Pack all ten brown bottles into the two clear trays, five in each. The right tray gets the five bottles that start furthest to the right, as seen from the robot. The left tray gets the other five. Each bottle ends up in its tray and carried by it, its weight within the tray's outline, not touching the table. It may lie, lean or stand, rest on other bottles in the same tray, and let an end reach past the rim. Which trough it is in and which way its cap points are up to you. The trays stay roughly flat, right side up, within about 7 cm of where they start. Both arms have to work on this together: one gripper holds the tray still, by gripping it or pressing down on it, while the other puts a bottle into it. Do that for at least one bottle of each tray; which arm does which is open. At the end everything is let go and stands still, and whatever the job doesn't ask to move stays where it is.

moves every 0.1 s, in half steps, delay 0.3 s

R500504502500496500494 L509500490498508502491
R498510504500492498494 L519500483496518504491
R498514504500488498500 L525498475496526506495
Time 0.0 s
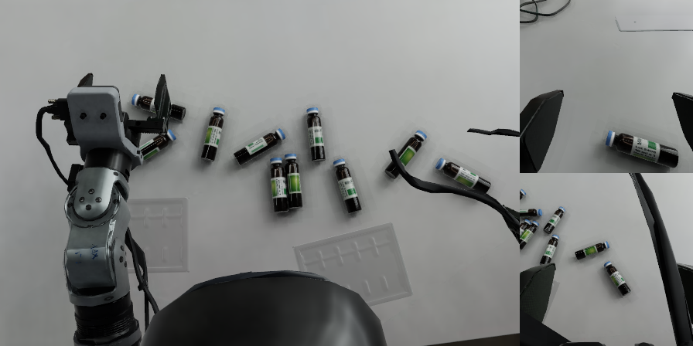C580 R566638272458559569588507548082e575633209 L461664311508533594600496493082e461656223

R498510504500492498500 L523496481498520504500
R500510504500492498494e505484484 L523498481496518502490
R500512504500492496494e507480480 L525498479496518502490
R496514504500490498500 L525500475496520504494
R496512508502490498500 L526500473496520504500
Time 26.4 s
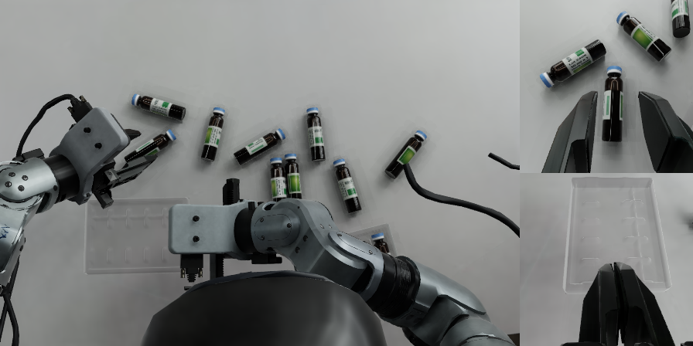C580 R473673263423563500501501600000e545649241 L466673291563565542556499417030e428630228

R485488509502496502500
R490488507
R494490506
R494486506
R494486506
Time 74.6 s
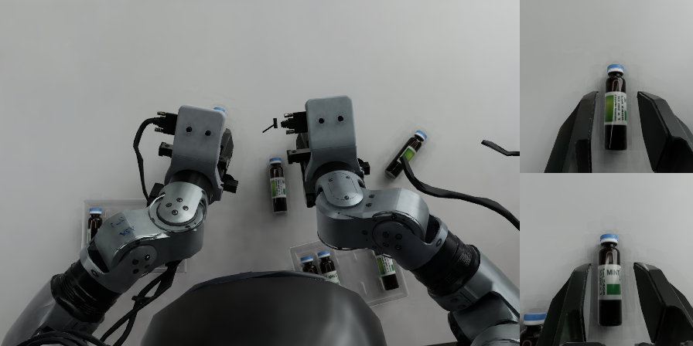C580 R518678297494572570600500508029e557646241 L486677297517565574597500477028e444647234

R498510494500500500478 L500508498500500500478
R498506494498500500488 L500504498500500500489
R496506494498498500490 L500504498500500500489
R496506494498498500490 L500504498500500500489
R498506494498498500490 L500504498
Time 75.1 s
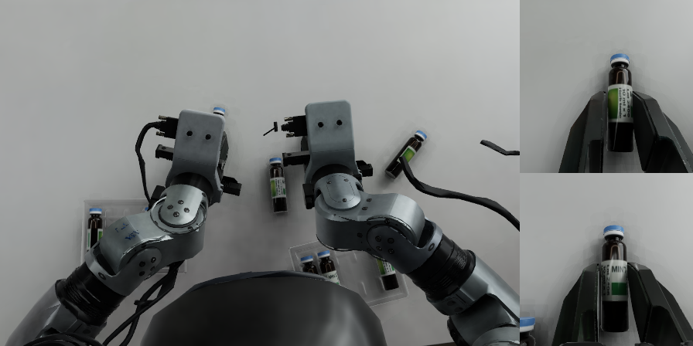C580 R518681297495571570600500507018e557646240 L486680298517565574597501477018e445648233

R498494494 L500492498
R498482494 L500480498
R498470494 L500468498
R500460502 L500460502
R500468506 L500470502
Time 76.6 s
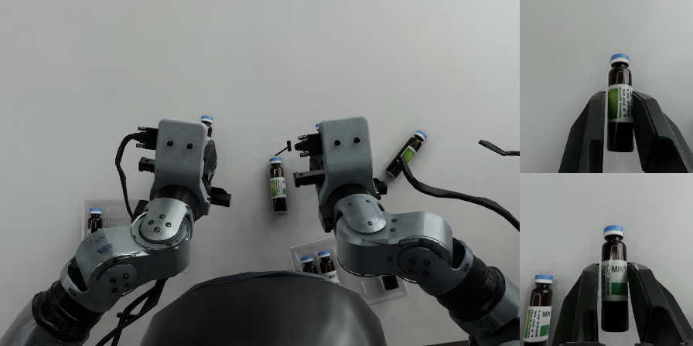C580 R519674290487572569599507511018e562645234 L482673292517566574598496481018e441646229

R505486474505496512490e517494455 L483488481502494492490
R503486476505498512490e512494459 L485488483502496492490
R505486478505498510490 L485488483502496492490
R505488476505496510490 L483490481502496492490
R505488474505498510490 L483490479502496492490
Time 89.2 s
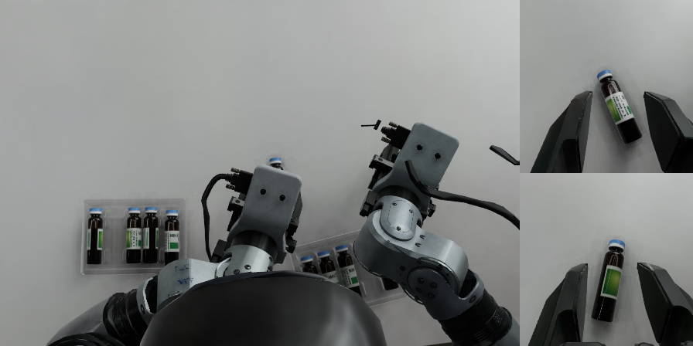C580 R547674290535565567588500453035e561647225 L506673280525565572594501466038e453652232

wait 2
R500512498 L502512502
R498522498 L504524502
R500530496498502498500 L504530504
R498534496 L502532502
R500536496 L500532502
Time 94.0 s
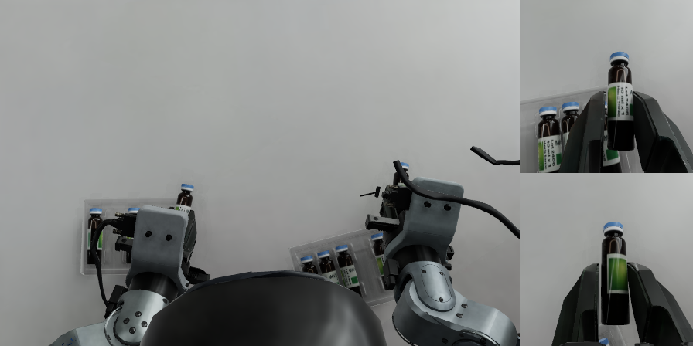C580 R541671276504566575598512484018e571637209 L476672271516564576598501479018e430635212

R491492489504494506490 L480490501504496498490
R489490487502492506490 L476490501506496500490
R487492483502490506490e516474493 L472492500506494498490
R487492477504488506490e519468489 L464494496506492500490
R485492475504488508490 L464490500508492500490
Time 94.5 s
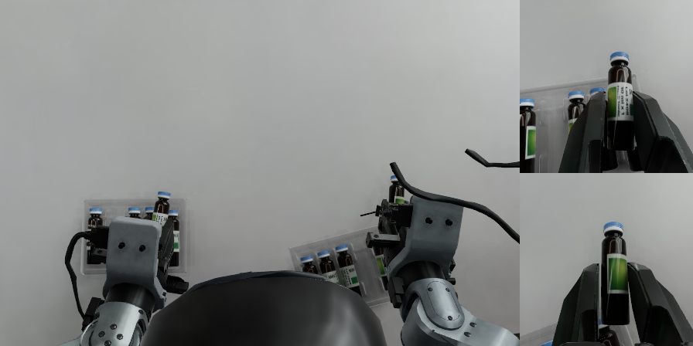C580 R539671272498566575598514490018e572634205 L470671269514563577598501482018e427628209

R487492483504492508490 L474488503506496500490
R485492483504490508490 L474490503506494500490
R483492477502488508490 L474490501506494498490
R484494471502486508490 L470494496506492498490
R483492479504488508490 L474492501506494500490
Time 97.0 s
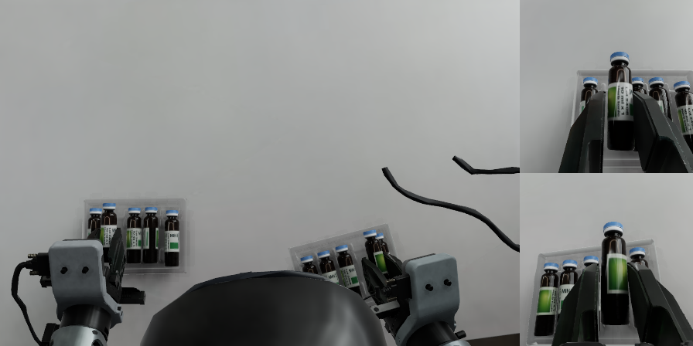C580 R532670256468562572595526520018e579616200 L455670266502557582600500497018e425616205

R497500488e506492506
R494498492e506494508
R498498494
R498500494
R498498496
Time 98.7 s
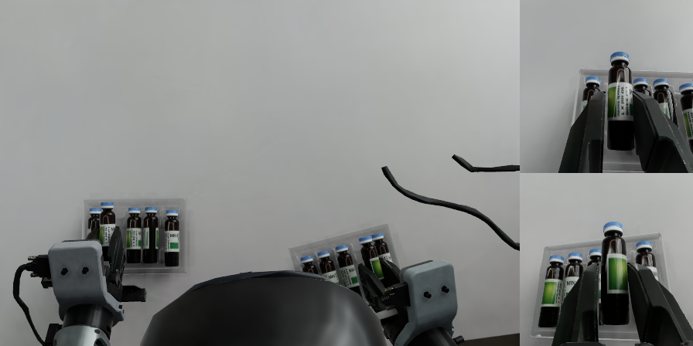C580 R531671255465561572594527523018e579616201 L455671266500556583600500500018e425619204

R500514498 L502512498
R500508500500498500514 L500508496498502500514
R500504500500498500507 L500504498498502500507
hold
hold
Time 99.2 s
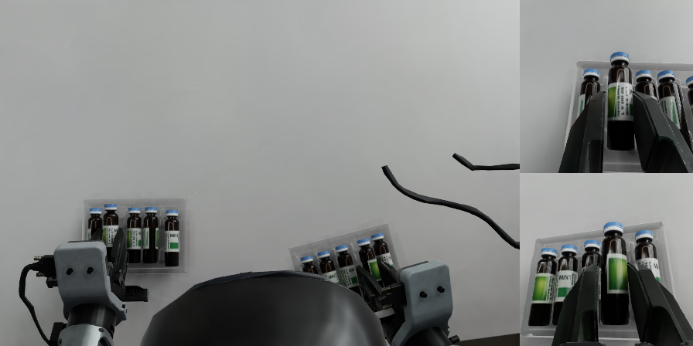C580 R531675254466562571594527522019e578618200 L455675266500556583600500500019e426621203

hold
hold
hold
R502490500 L498488500
R504478500 L496476500
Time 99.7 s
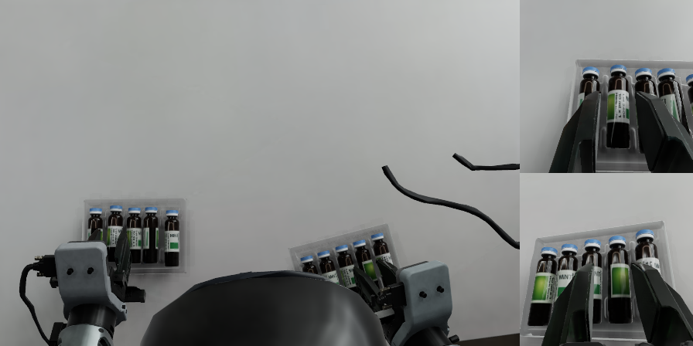C580 R531675254465562571593528522025e578618200 L455675266501557582600500499025e426621203

R504468502 L498468502
R509470513500502500505 L490468507498500494504
R509476517500502500505 L483474513494502492500
R511482519 L477476517493502490500
R509488515 L483480517495500490500
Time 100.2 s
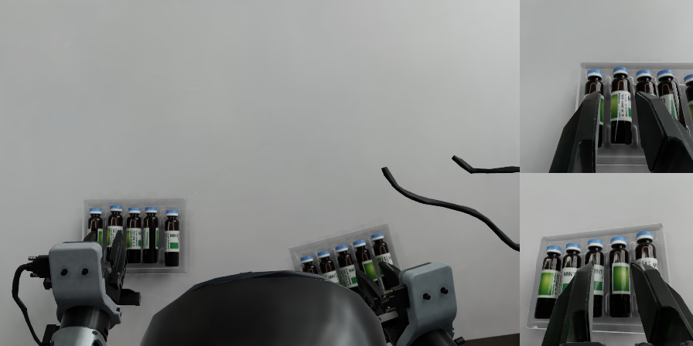C580 R531672253464562569593527524026e580615201 L454672265501558581600501498026e425616205

R513492519496500498506e514486529 L479484519497500490506
R517494525496498496506e516484537 L473488521497502488506
R518496529496498496500 L465490524495502490500
R518496529496500498500 L466486528499500490500
R518496529496500498506 L464486528502494492506e514474537
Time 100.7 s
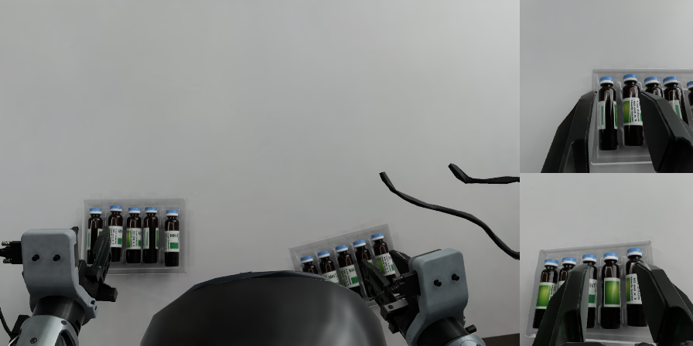C580 R533669257464564568593526525033e582612205 L450670266508565576600495494032e423604214

R518496531498498498506 L459496512498490496506e502484496
R520498533498498498500 L466506502492496498500
R522500535 L468512494488500499500
R522500535498498496500 L470508500490500497500
R522498535 L470504504492500498500e501490490
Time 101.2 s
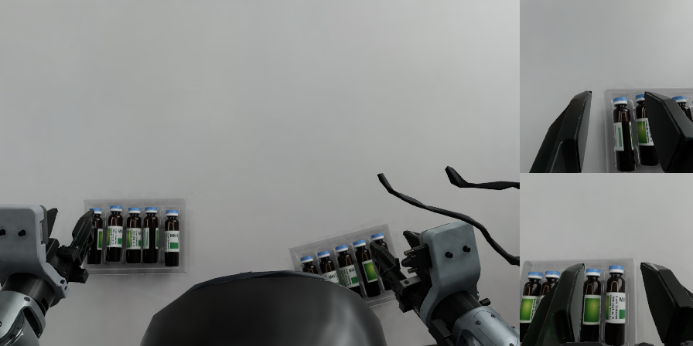C580 R536669261464566565593525526040e585609212 L446667271514565575599488492039e426596229

R522498535498498496500 L470504506494498500500e497492482
R519498527 L474508499494498500500
R517498527500498498500 L476514491490498501500
R517498527500498498500 L478506499494500500500
R516498529 L478504505
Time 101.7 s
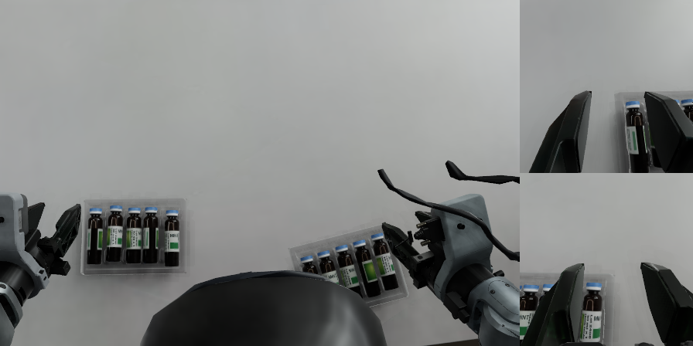C580 R541669267464569562593524527040e586606218 L442667272518569571598484491039e427593228

R516498529500500496500 L478502507496500500500e495500482
R515498527 L480500507e495500478
R515498525 L480506501
R515498523502500498500 L479514489490498501500
R513496525502498496500 L482506499
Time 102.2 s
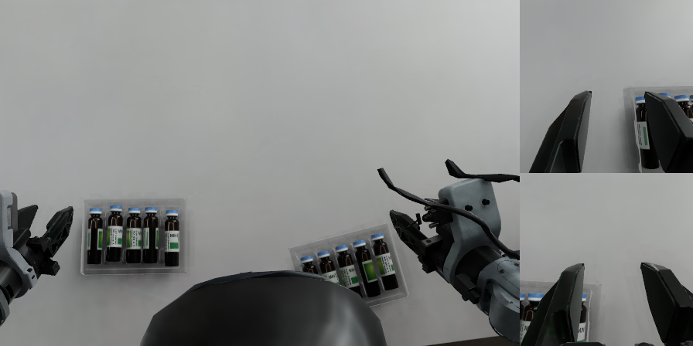C580 R543670271463571560593524529040e586605221 L439668273520570569598482490039e427592228

R513494525 L482500505
R511494523 L484498507500500502500
R511496521 L485498509e495504486
R509494521 L485498509e495504484
R509494521502500498500 L486504499
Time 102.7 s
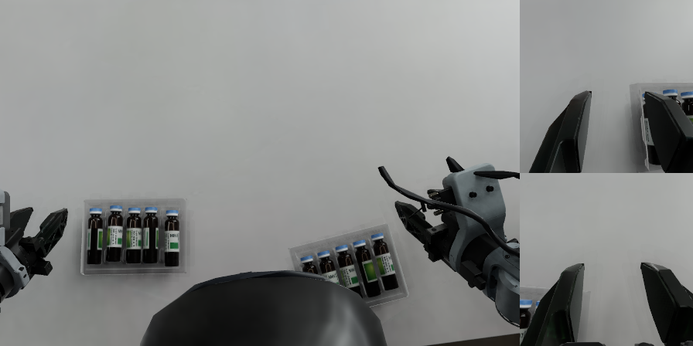C580 R545671274464572559593523529040e586604223 L437670272521573565598480491039e426593226

R509494519 L483512489492500504500
R511494521 L486502501
R511494521 L486500505
R511492523 L485496509
R509492523502500498500 L485496509502500500500
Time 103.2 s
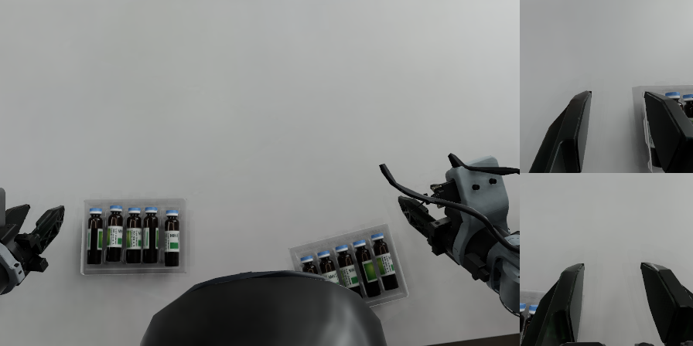C580 R546671275463573558593523530040e586604224 L437670272522573564597479491039e426593224

R509494521 L485496509
R509494521 L485496511e497506488
R511494521 L487496509e497506488
R507494518 L488504499
R505494514 L485512487492498504500
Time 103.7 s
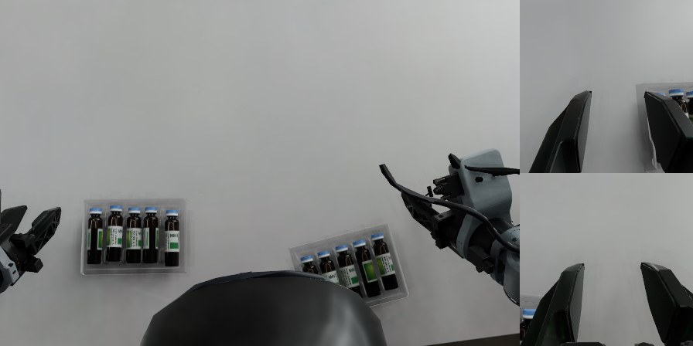C580 R547671277463573557593523530040e586604225 L436669273523573564597478490039e426593224

R505494512 L488504499
R505492512 L490500503
R505492512 L492496506
R503492512 L496496506
R504496508 L498498504
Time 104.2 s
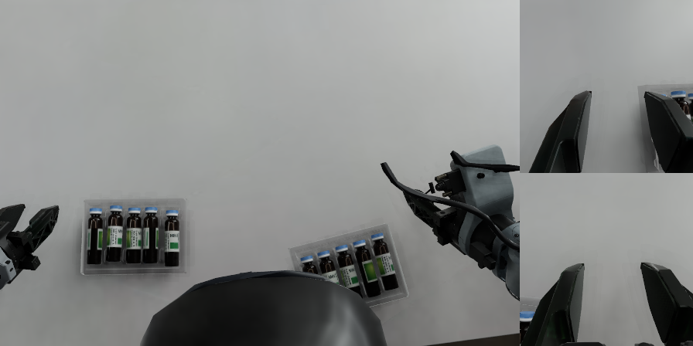C580 R548671278463573557593523530040e586605225 L435670273523574563597478490039e425594223

R502498504
hold
hold
hold
hold
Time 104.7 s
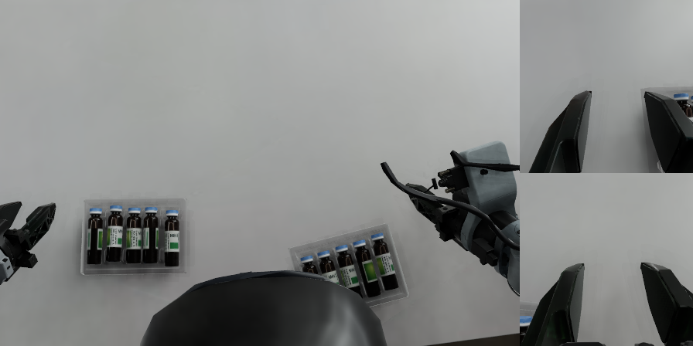C580 R548671279464573558593522530040e586605225 L434670273523574563597479490039e425594222

hold
hold
hold
hold
hold
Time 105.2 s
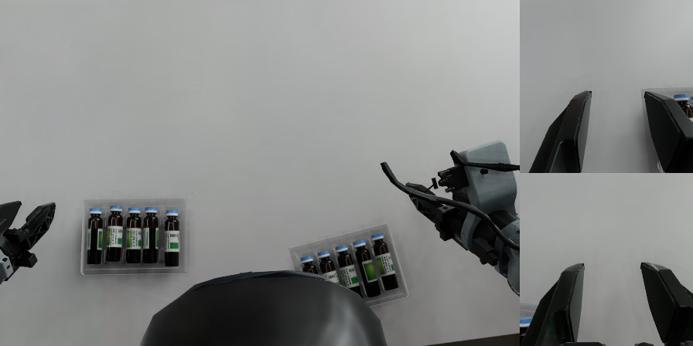C580 R548670279464573559593522530040e586605225 L434669273522574563597479490039e425594222

hold
hold
hold
hold
hold
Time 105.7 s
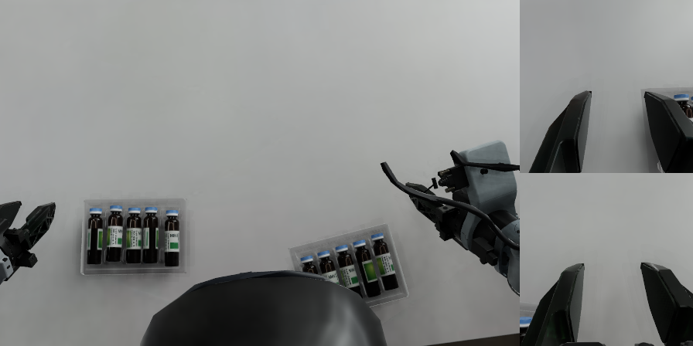C580 R548670279464573559593522530040e586605225 L434669273522574563597479490039e425594222

done
